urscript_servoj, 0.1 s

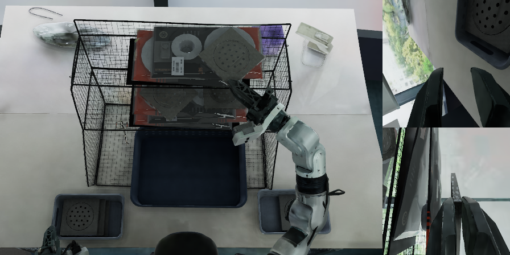R joints -82 -55 14 26 -6 -29 43, 402 -88 423, 66 74 7, -9 -2 100, 9. L joints 38 24 66 -36 24 -27 -52, 150 340 127, 84 15 -52, -53 -1 -85, 26. Camera -1 4 1147, 39 -1 -92, -1 -100 1
servoj([-1.4252, -0.9537, 0.2409, 0.4526, -0.0971, -0.5071, 0.7497]) # right
rq_move(228) # right
servoj([0.6702, 0.4130, 1.1476, -0.6351, 0.4205, -0.4764, -0.9050]) # left
rq_move(173) # left

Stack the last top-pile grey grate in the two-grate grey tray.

servoj([-1.2629, -1.0797, 0.1298, 0.1990, -0.0046, -0.3760, 0.7679]) # right
rq_move(255) # right
servoj([0.6020, 0.4930, 1.0964, -0.6335, 0.3967, -0.4881, -0.8902]) # left
